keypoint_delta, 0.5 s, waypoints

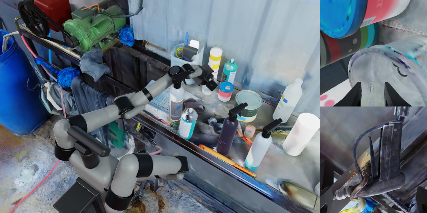R -114 1327 818, 41 19 89, -67 72 16, 75. L 259 979 1037, 59 74 31, -67 67 -33, 20. Camera 1053, 0 75 66, 100 0 0

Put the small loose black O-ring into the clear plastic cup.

R500500500503497499497503500 L499495499506496502500502498
